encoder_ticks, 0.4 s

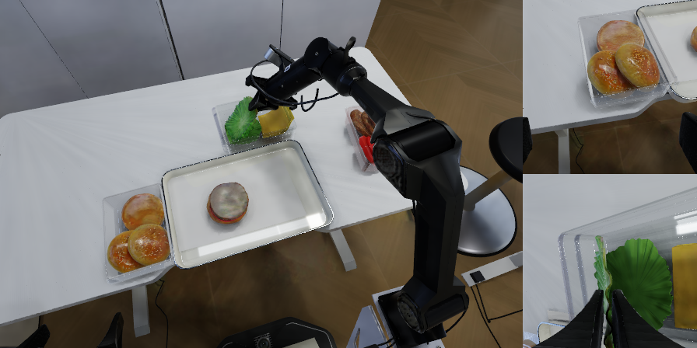R joints 8 125 -110 40 57 6, 514 -96 111, 32 57 -76, -12 -77 -63, 6. L joints -2 0 -28 -4 68 2, 94 266 159, 81 -6 -59, -9 -100 -2, 100. Camera 11 12 639, 50 -12 -86, -24 -97 0
2137,3465,798,2499,2701,2119,6,2027,2050,1726,1997,2824,2065,100

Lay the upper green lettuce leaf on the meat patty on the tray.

2071,3437,752,2606,2834,2086,0,2027,2050,1726,1997,2824,2065,100
